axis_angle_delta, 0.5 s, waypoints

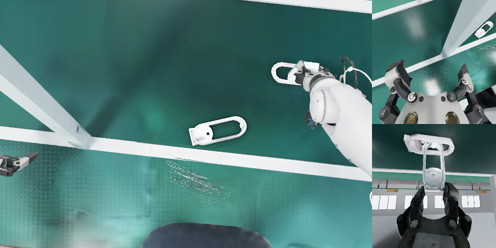R 645 -263 162, 63 6 -78, -12 99 -2, 47. L 346 455 251, 74 -29 -61, -36 -93 1, 121. Camera 182 20 1312, 23 3 -97, 12 -99 0

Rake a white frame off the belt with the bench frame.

right position: -6.8 -0.8 0.2; rotation: 0.46 0.24 -0.86 0.4; gripper: 0.5
